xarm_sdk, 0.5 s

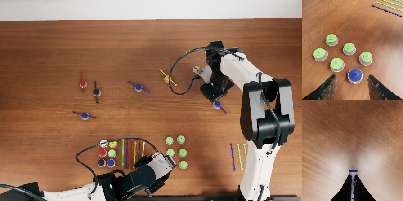R 382 -197 18, -10 -6 -99, 57 -82 0, 3. L 130 -12 60, 44 -67 -60, -84 -55 -1, 39. Camera 9 28 897, 38 1 -92, 0 -100 -1
right.set_servo_cartesian([381.5, -196.8, 18.4, -179.7, 6.4, 34.5])
right.set_gripper_position(26)
left.set_servo_cartesian([130.4, -11.7, 59.7, -179.2, -53.2, -57.5])
left.set_gripper_position(362)

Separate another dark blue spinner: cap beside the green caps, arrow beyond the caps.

right.set_servo_cartesian([378.5, -190.9, 48.9, -179.9, 6.1, 26.9])
right.set_gripper_position(0)
left.set_servo_cartesian([136.4, -12.9, 71.3, -179.6, -54.9, -56.0])
left.set_gripper_position(370)
